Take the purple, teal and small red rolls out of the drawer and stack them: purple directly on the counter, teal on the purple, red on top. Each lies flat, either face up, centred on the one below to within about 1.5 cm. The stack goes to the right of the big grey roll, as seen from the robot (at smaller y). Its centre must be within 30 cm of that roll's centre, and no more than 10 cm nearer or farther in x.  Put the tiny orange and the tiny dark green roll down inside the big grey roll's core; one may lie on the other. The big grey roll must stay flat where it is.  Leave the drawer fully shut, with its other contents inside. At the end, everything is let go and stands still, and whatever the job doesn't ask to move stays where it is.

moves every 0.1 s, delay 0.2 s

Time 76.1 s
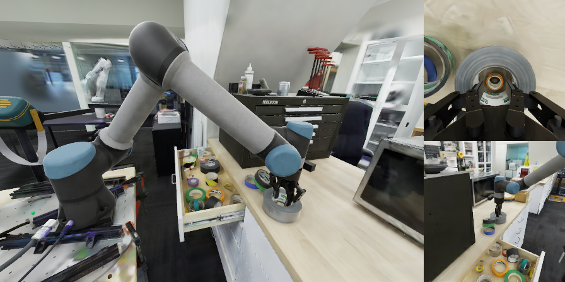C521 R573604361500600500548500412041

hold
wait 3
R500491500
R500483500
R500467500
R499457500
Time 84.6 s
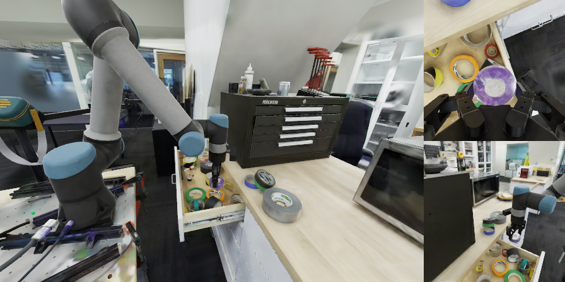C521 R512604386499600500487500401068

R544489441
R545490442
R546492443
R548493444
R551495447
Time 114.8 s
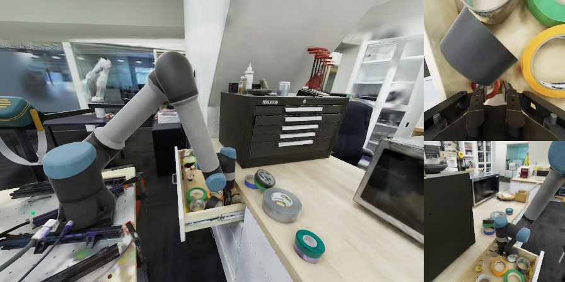C521 R525648394501598482494518598028

R500502500
R500502500
hold
hold
hold
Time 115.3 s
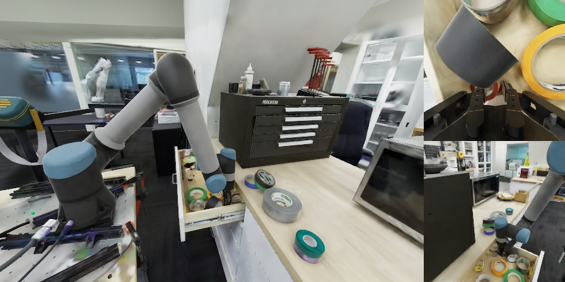C521 R525649394501598482494518598028

hold
R500500500501500500472
R500500500501500500472
R500500500500500501475
R500500500500500501486
R500500500500500500485
R499500500500500500486
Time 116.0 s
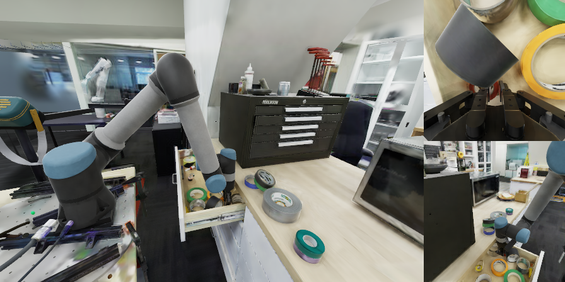C521 R525649394501598483494517598015

hold
hold
hold
hold
R500496500503500500490
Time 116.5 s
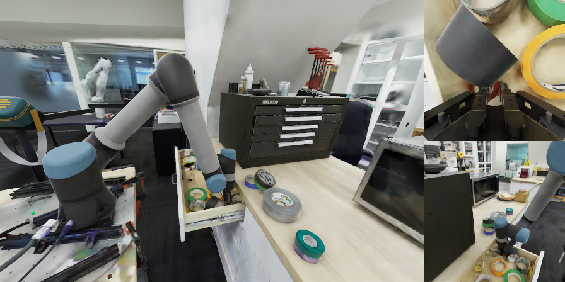C521 R525649394501598483494517598015

R501491500505500500490
R501485500508500500490
R502482500510500500490
R501479499510500501490
R502477499509500501490
R503472500506501500490
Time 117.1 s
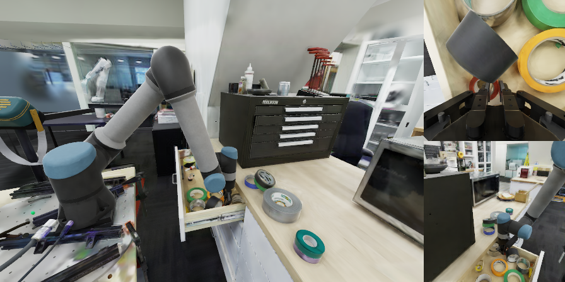C521 R525644395500600493493507600014

R504470502504501500490
R502458503
R499448503
R497434500
R496428498
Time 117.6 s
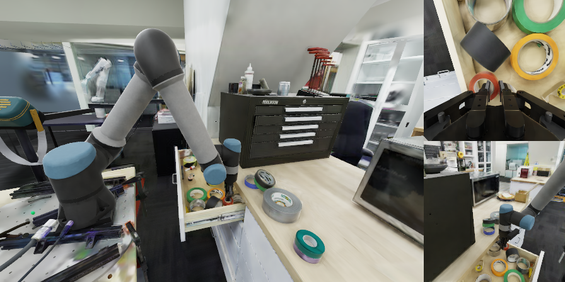C521 R526631395499600500494500600014

R501435490500507499490
R507446483500514499490
R515463472500529499490
R518470467500538500490
R522478461500545500490
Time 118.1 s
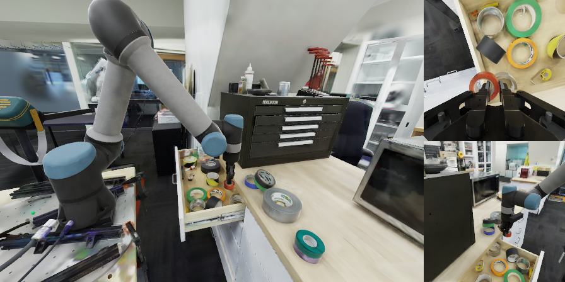C521 R526604392500600500506500600014

R524479459500544500490
R526482457500544499490
R526482457500544500490
R527483458500544500490
R527484459500544500490
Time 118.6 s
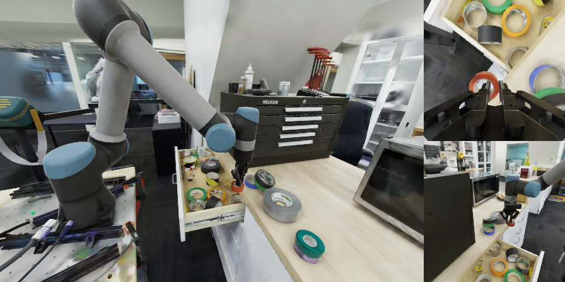C521 R535595374500600500566500575014

R528487460499544500490
R528489460499544500490
R537489454500528500490
R543490447500512500490
R551492444
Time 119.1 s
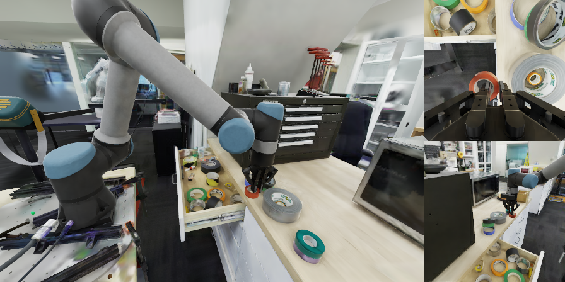C521 R548589356500600500599500517014

R552495446
R554497448
R553498449
R542505459
R532511469
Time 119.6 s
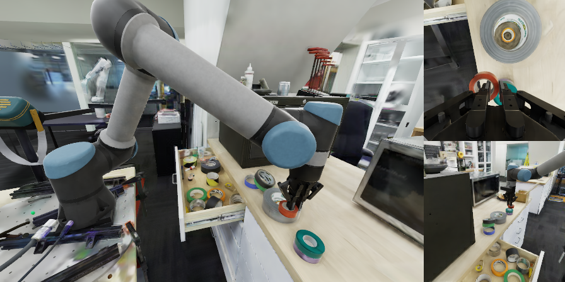C521 R570585332500600500599500512014

R516519483
R509521491
R501515497
R501507498
hold
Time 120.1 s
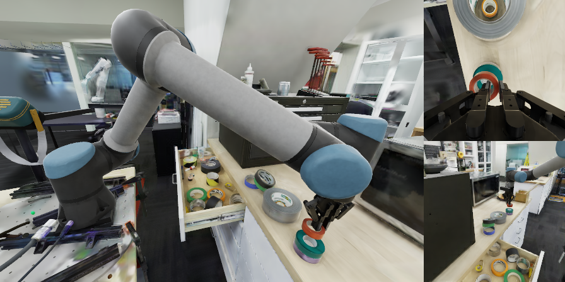C521 R581591322500600500599500512014

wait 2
R500506498
R500512497
R500516496
R500517496
R500514497
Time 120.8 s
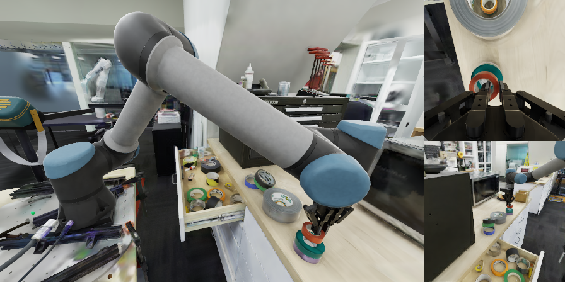C521 R581595321500600500599500512014

R500512499
R499506499
R499504500
hold
hold
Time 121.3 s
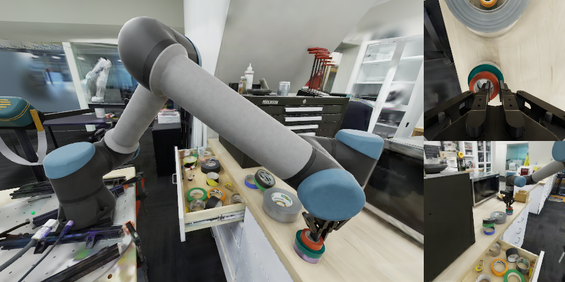C521 R581599321500600500599500512014

R500500500500500500514
R500500500500500500512
R500500500500500500512
hold
hold
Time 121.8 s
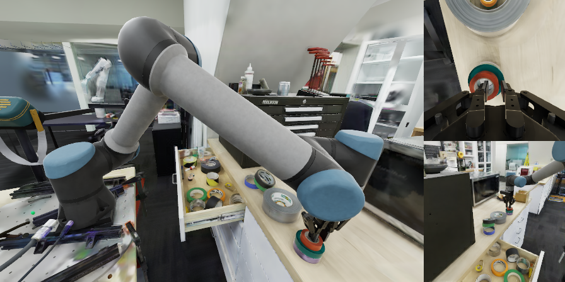C521 R581599321500600500599500512025

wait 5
R500493500
R500485500
R500473500
R500465500
R492468506500503499500
R484476512501506498500
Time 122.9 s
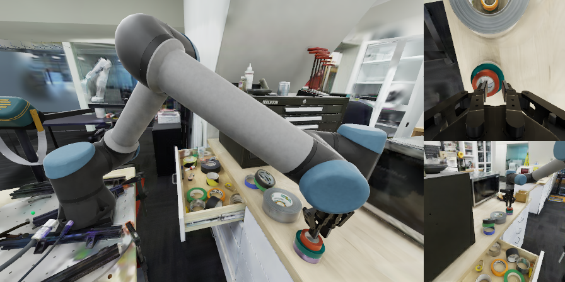C521 R581593321499600500599501512026

R466490526502511498500
R455496536503514497500
R444501544504518497500
R443501545504519497500
R442502546504519497500
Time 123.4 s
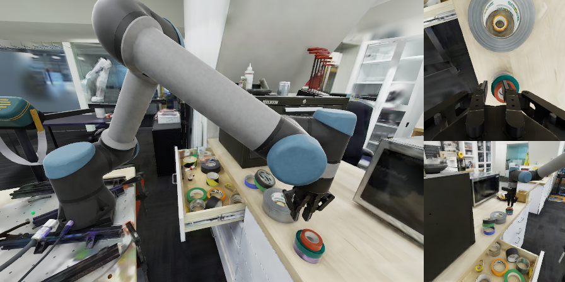C521 R565589332502600503600498494026

R442502546503518497500
R442503547503518496500
R442503547503518497500
R443505548504518497500
R443505547504518497500
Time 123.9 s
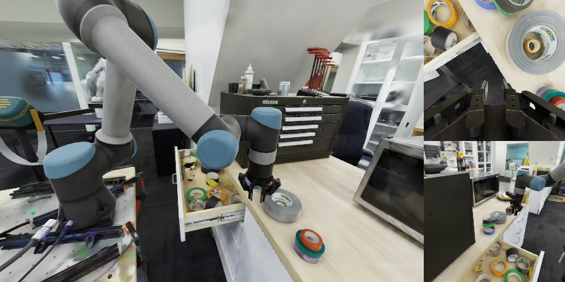C521 R538592353508599507594495465026

R443506548504518497474
R444506548503517497474
R444507549503516497476
R444507549503516497492
R445508550503516497500
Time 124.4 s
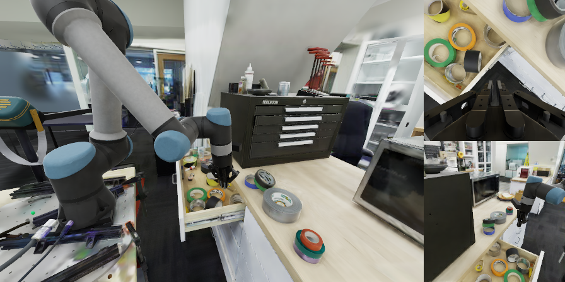C521 R515595373513599510582495443005

R445509550503515497500
R446510550503515498500
R445510550503515498499
R446510551503515498499
R446510551503514497499
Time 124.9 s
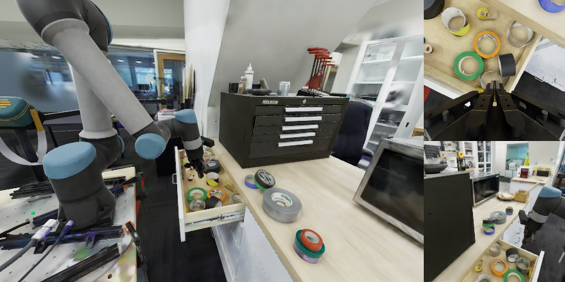C521 R488600397519598510563495423001

R446511551503514497499
R445512550503515498499
R445512550503515498499
R446512550503515498499
R448516550504515498499
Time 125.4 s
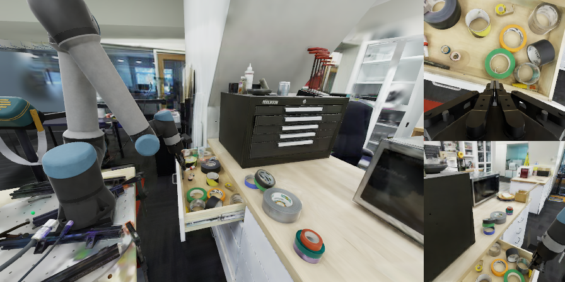C521 R466605418525596509546497411001

R450520550504517498499
R464528539503511498499
R477534529501506499499
R495543514
R503547509
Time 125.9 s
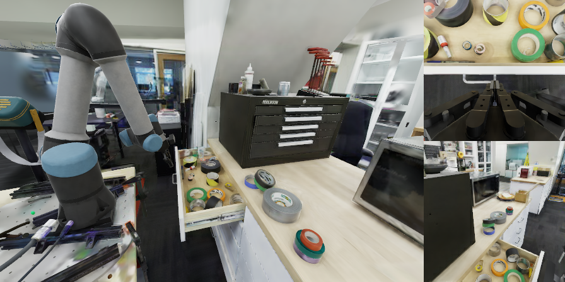C521 R445614438530595508525500403001

R507539503
R506528503
R503512502
R502505502
hold
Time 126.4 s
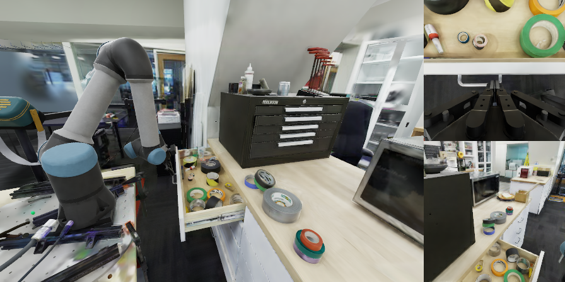C521 R445631441530595507525500403001

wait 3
R502500500
R504500501
R506500502
R507500502
R508500502
R509500502
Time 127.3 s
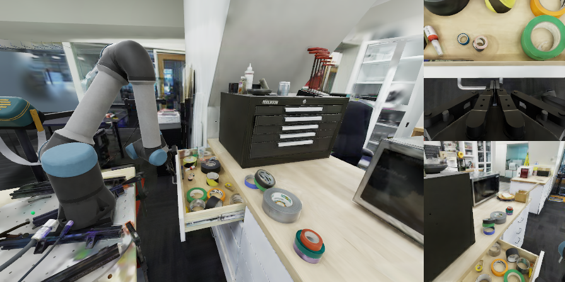C521 R447631442530595508525500403001

R515501504
R521501505
R530500508
R535500509
R541500510
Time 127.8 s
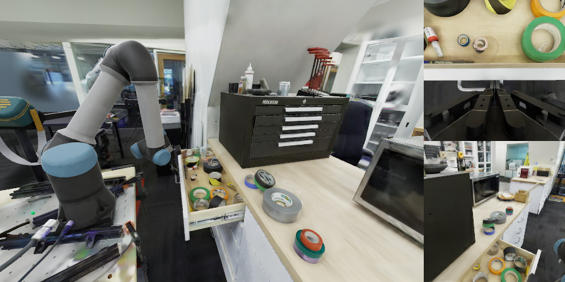C521 R455631444529595508525500403001

R544501511
R545501511
R545501511
R544500511
R544501511
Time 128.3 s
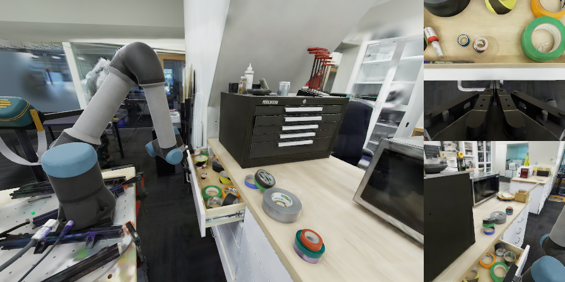C521 R474631449530595508525500403001

R545501511
R545501511
R545500511
R544501511
R541501511
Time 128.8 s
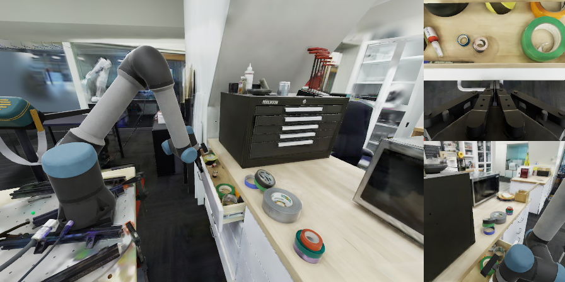C521 R492631453530595508525500403001

R538501510
R531501508
R526501506
R517501504
R511501502
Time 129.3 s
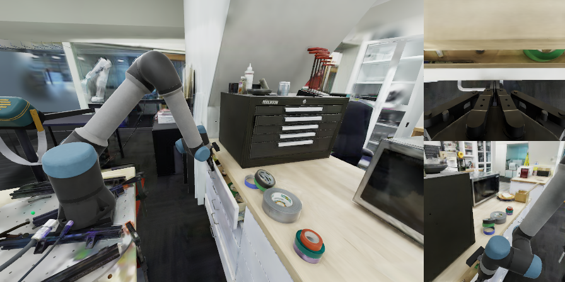C521 R509631458530595508525500403001

R504502501
R502502500
R500502499
hold
hold
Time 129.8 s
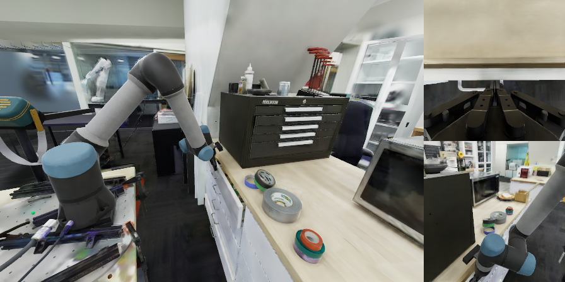C521 R512631459530595508525500403001

hold
R503501501
R506501501
R511500503
R514500503
R513500503
R510500502
R506500502
R505501501
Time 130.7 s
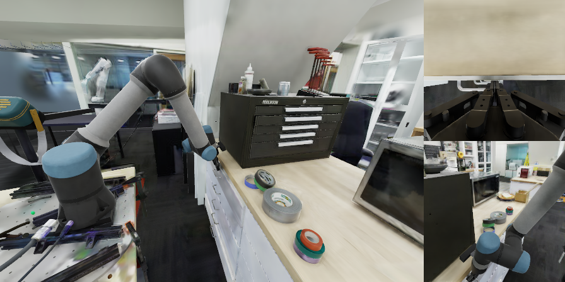C521 R517631460530595508525500403001

R503501501
hold
hold
hold
R494498498
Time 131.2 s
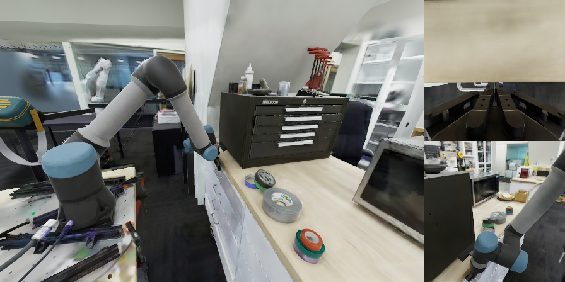C521 R518631460530595508525500403001

R487496497
R474486493500500499540
R466476492500500499540
R463462491500500499540
R466456493500500500540
R475462495501500500540
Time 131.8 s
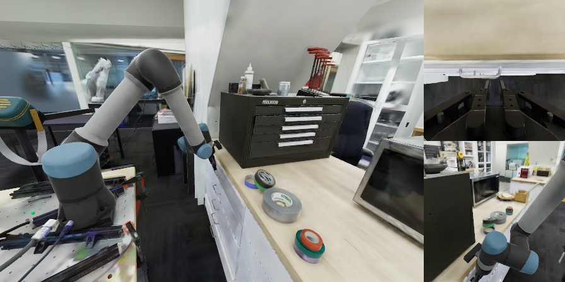C521 R509626457530595507525500403023

R482474497501500500540
R492488499500500500529
R495494500500499500516
R498498501
R498498501
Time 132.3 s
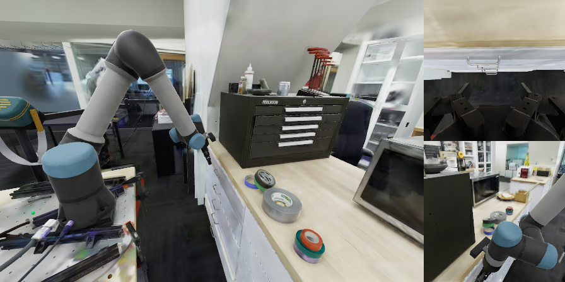C521 R501614455530595507524500403083

R499498501
R499498500
hold
hold
hold
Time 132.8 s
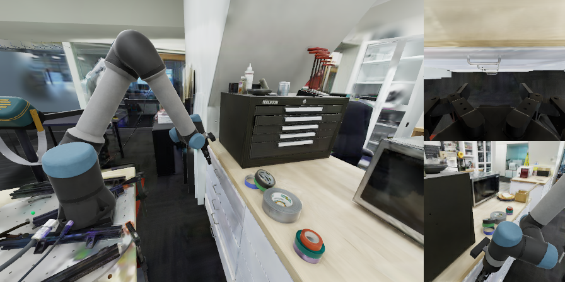C521 R500614455530595508525500403085

hold
hold
hold
hold
hold
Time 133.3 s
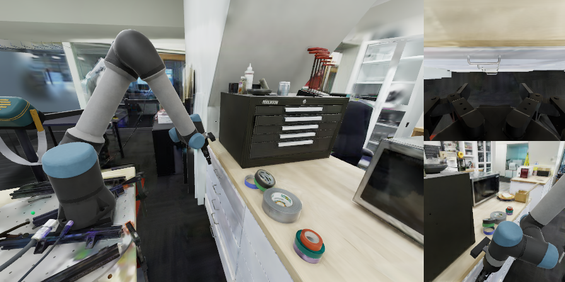C521 R500614455530595508525500403085

hold
hold
hold
hold
hold
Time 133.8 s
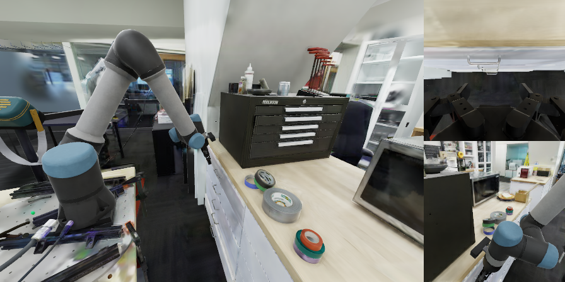C521 R500614455530595508525500403085

done
